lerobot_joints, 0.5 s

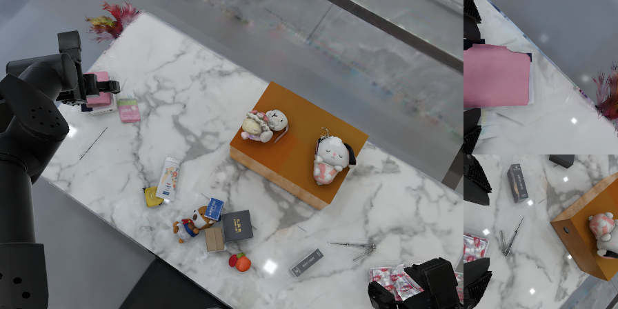R joints -34 -73 55 -123 -55 47 10, 374 -221 200, 28 41 -87, 82 -57 -1, 68. L joints -57 50 -110 -22 136 31 3, 387 656 40, 23 22 -95, 67 -74 -1, 82. Camera 185 57 1122, 24 16 -96, 55 -83 0
{"right_j1.pos": -34.1, "right_j2.pos": -73.2, "right_j3.pos": 55.2, "right_j4.pos": -123.4, "right_j5.pos": -54.7, "right_j6.pos": 47.1, "right_j7.pos": 10.3, "right_grip.pos": 83, "left_j1.pos": -56.7, "left_j2.pos": 50.2, "left_j3.pos": -109.9, "left_j4.pos": -21.8, "left_j5.pos": 135.7, "left_j6.pos": 30.7, "left_j7.pos": 2.8, "left_grip.pos": 100}

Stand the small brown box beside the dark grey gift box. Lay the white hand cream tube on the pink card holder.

{"right_j1.pos": -33.6, "right_j2.pos": -67.7, "right_j3.pos": 55.4, "right_j4.pos": -126.4, "right_j5.pos": -60.1, "right_j6.pos": 53.6, "right_j7.pos": -0.4, "right_grip.pos": 70, "left_j1.pos": -63.6, "left_j2.pos": 67.1, "left_j3.pos": -107.3, "left_j4.pos": -52.4, "left_j5.pos": 133.7, "left_j6.pos": 23.9, "left_j7.pos": 15.7, "left_grip.pos": 75}
